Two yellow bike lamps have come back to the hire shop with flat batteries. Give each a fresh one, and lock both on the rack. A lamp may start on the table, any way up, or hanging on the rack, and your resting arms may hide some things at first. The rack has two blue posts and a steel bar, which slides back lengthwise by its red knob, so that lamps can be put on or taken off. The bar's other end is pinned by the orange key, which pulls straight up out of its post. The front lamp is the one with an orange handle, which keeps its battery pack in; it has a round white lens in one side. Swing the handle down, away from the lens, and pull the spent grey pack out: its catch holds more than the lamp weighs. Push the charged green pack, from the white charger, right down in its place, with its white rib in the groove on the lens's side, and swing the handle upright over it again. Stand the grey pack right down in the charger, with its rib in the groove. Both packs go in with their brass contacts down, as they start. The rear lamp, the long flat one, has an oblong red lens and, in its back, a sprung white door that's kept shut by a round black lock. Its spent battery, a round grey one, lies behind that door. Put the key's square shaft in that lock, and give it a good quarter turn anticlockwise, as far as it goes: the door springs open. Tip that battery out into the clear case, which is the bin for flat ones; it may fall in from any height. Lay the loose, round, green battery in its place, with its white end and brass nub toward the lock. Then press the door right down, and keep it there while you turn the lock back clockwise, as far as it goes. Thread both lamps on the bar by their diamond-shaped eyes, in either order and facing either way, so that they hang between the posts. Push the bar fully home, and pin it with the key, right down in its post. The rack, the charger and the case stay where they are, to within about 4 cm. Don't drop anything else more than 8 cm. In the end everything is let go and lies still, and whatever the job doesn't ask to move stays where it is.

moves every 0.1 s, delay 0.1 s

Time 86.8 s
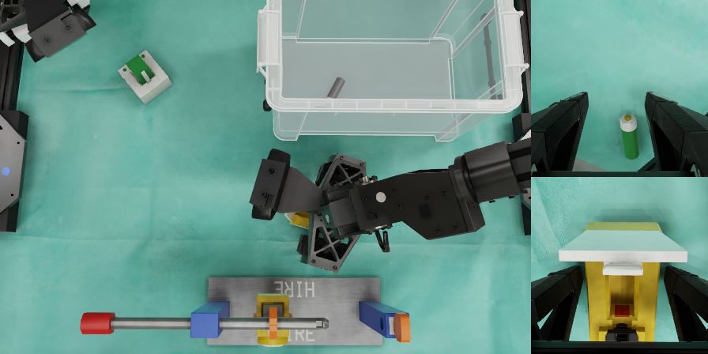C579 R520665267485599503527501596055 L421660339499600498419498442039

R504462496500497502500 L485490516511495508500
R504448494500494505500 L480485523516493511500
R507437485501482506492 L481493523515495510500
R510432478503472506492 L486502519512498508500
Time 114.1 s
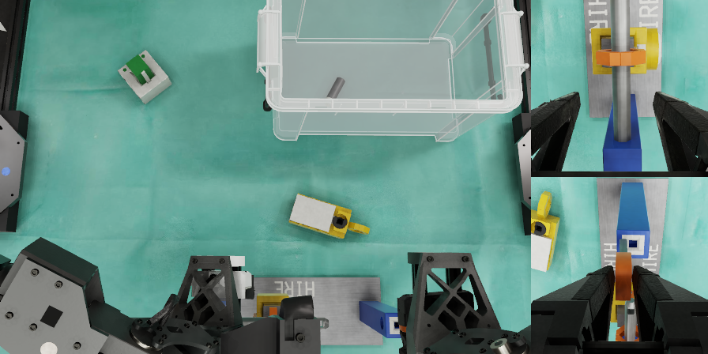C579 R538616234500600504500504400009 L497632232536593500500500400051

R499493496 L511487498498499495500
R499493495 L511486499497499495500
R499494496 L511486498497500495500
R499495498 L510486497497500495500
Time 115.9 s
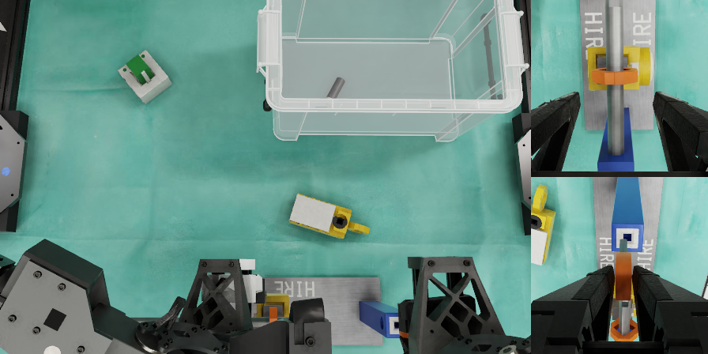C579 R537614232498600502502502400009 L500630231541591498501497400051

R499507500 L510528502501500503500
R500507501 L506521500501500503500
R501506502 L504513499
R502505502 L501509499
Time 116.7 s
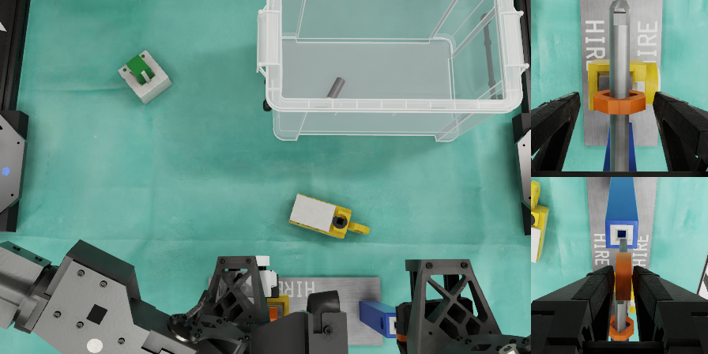C579 R537615232497600501502501400009 L504636232539592499502498400051

R500510501 L500503500501501501471
R500512501 L500502500501500501482
R499514500 L499501501501500501490
R500517500 L499501501500500500490
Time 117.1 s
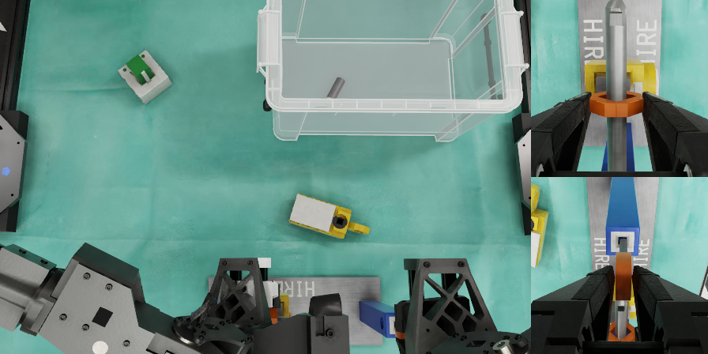C579 R537617232497600500502501400009 L504637232538592499501498400034

R500520500 L499501501500500500490
R500520500
R500520500
R499514500
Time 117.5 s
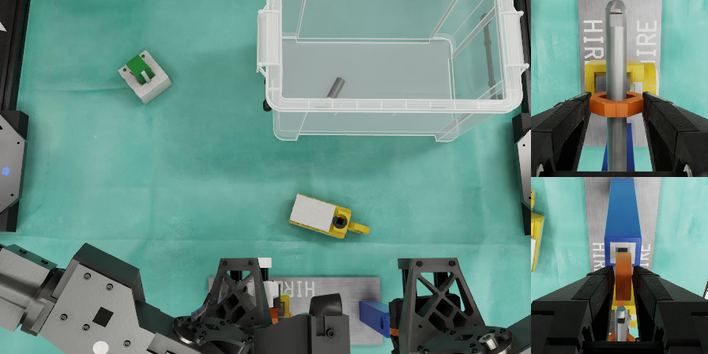C579 R537623232497600500502500400009 L504637232538592499502498400034

R500509501
R500506501
R500506500
R500505501
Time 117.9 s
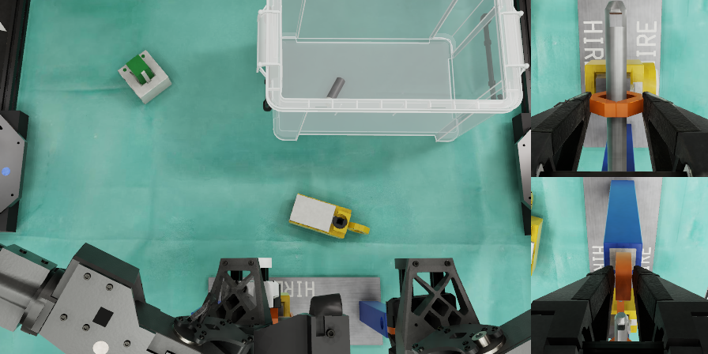C579 R537624232497600500502500400009 L504637232539592499501498400034

R500506500
R500503500
hold
L499501501
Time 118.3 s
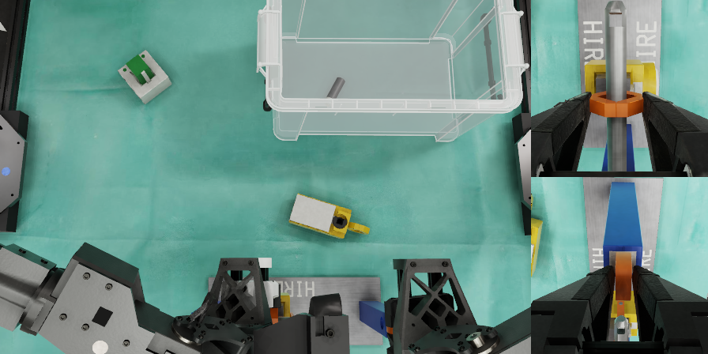C579 R537625232497600501501501400009 L504637232539592499501498400034

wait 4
R500501500500500500518 L501499500
R500501500500500500518 L502497500
R500492500500500500514 L504495499
R500482501 L506493499
R505466507498501505511 L507494499
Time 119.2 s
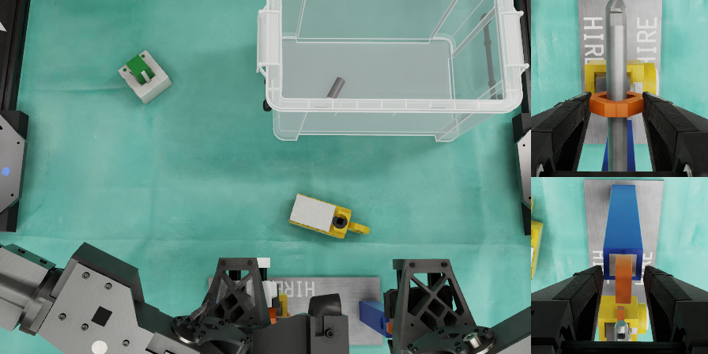C579 R537625232499600501501501400026 L503637232537593499501499400034

R508454513495502509511 L507494500
R520467531495504512521 L507495499
R532490547497506511516 L507494499
R535514552499507507521 L507495499
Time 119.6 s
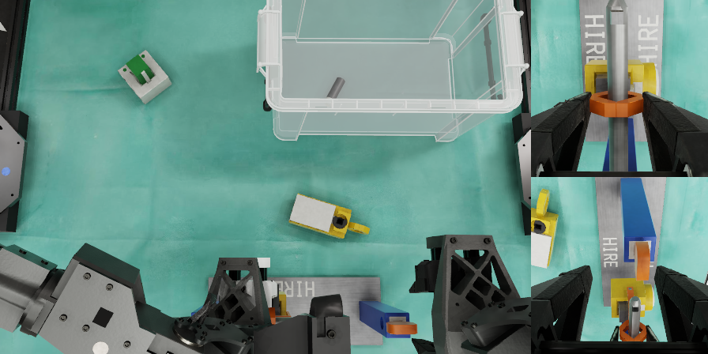C579 R543615238491600498499497400046 L503636232536593500501499400034

R533527549500508504514 L507495499
R526534538502506500508 L506496499
R520535529504505497500 L504496498
R513529517504503495500 L507498497
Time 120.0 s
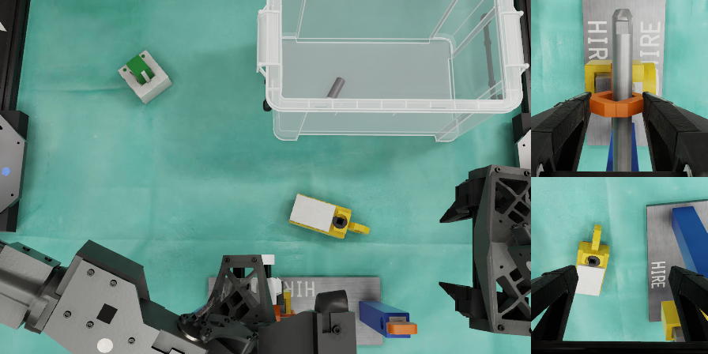C579 R553624254487599499491498400063 L504636233537593500502499400034

R508523511503502495500 L511498496
R503513507502501497500 L515499497
R501507504 L517500499
R500503503 L516500499
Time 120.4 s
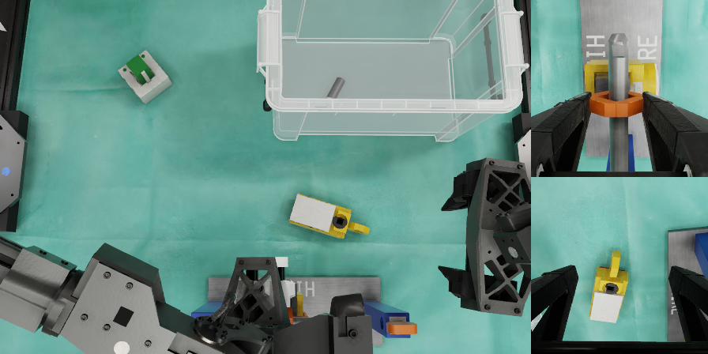C579 R556631257492600502488501401063 L510635232538592499501499400034

R500503502 L514499499
R500502502 L508498497
R500501502 L503499497
L499498497
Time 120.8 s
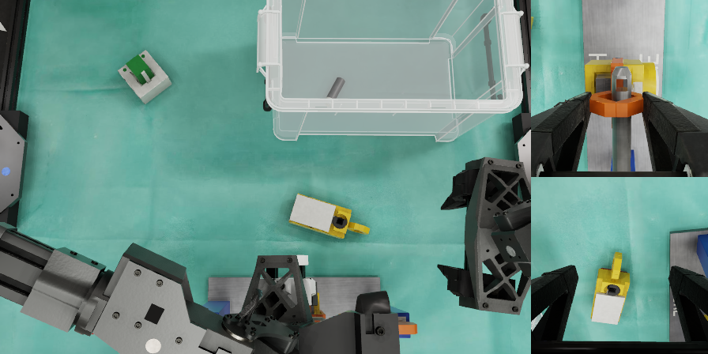C579 R556631257492600502488501401063 L514636233538592500502499400034

L499499498
L499499498
L499499498
L498499498
L499498498
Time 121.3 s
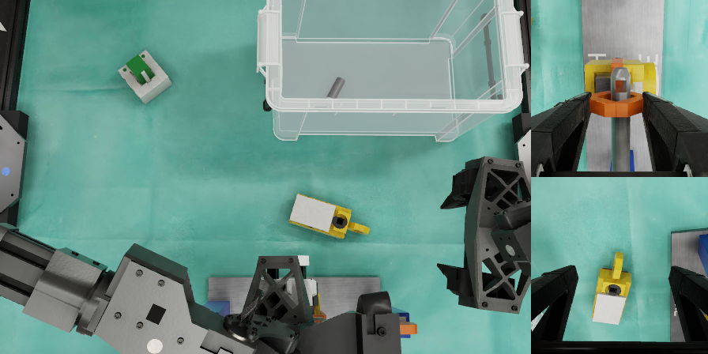C579 R556631258492600502488501401063 L513635233538592499502499400034

L499499498
L500498498
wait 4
L502500498
L504501499
L504501499
L503503501
L501504500
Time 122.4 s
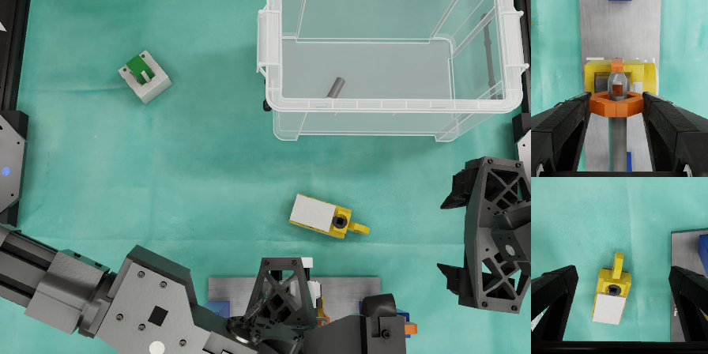C579 R556631258492600502488501401063 L515635232539592499501498400034

L501503501
L506503501
L512503501
L516502501
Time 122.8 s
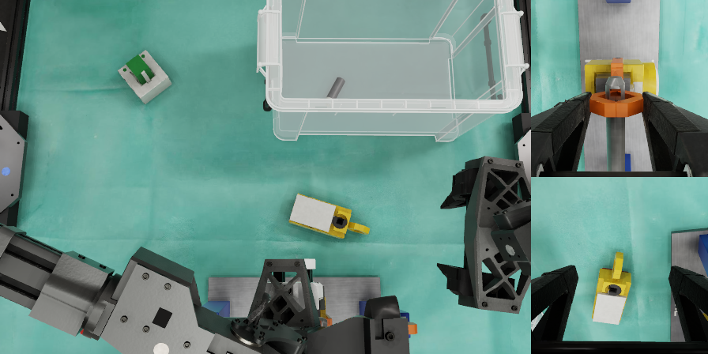C579 R556631258492600502488501401063 L516635231538592499501498400034

L519502502
L520501502
L521502503
L519501503
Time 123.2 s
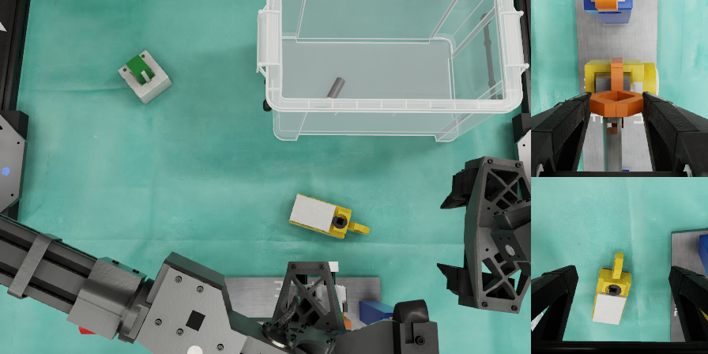C579 R556631258492600502488502401063 L523635231538592499501498400034

L517501504
L511501504
L506500504
L503500503
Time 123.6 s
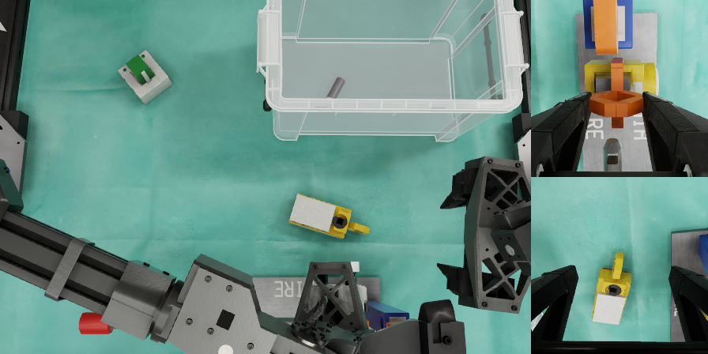C579 R556631258492600502488502401063 L527635231538592499501498400034

L501500503
L501500503
L501500503
L501499503
L501500502
hold
